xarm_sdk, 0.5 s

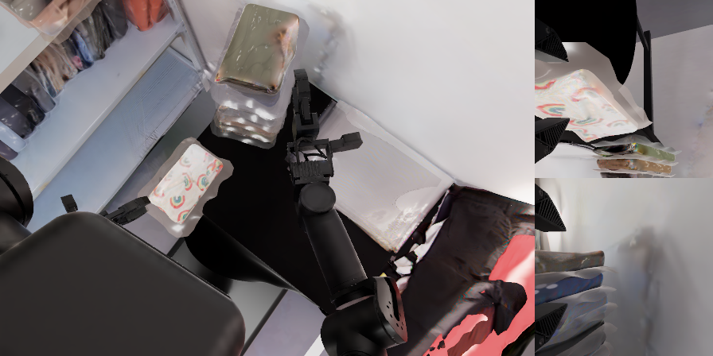R 550 125 298, 72 69 -7, -6 -5 -100, 78. L 37 317 30, 83 -26 -49, 47 -14 87, 63. Camera 194 -49 1044, 14 11 -98, 60 -80 0
right.set_servo_cartesian([549.8, 124.8, 297.7, -94.2, 0.2, -46.2])
right.set_gripper_position(645)
left.set_servo_cartesian([37.0, 317.4, 30.4, 119.2, 0.1, 72.5])
left.set_gripper_position(520)

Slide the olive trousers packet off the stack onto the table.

right.set_gripper_position(647)
left.set_servo_cartesian([53.1, 318.6, 113.4, 119.6, 0.1, 72.6])
left.set_gripper_position(480)
